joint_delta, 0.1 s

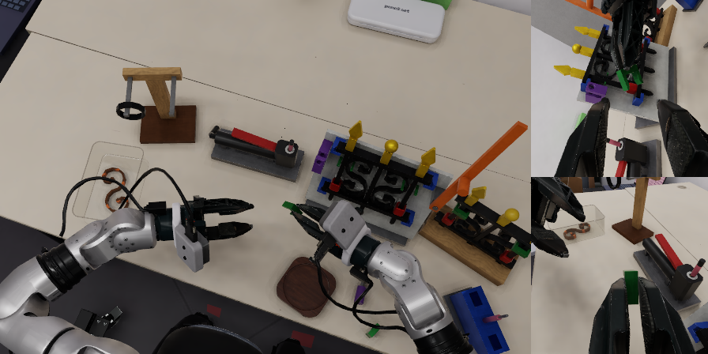R joints -56 -62 44 -14 66 18 29, 307 -12 171, 31 91 -26, 95 -31 5, 9. L joints -17 71 -21 -21 -12 -25 -20, 271 66 175, 44 -89 -12, -54 -15 -83, 36. Camera 75 -34 922, 34 12 -93, 32 -95 0

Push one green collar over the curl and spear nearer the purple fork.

R427446526411374566440491 L502501500504497505502501
